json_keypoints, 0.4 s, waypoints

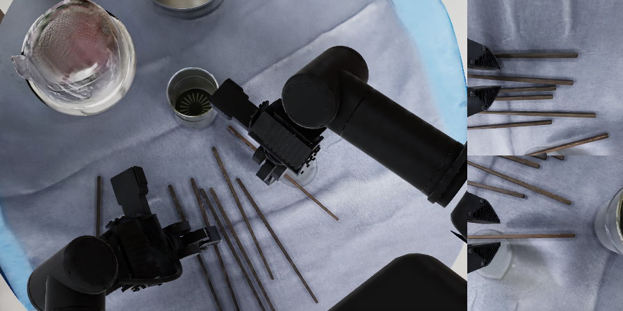R 340 -142 37, 0 0 -100, 30 -95 0, 26. L 296 26 25, -6 -43 -90, -13 -89 43, 23. Camera 169 51 1253, 18 -11 -98, -52 -85 0
{"right": {"points": [340.2, -142.3, 157.1, 333.3, -120.5, 37.1, 347.0, -164.5, 37.2]}, "left": {"points": [302.9, 77.3, 133.0, 292.8, 6.8, 34.1, 298.4, 44.8, 15.7]}}

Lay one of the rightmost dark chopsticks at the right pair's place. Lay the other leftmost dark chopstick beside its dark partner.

{"right": {"points": [340.4, -142.4, 157.1, 333.5, -120.9, 37.1, 347.0, -164.2, 37.1]}, "left": {"points": [303.8, 75.7, 148.9, 295.4, 18.3, 41.6, 301.7, 59.3, 28.0]}}
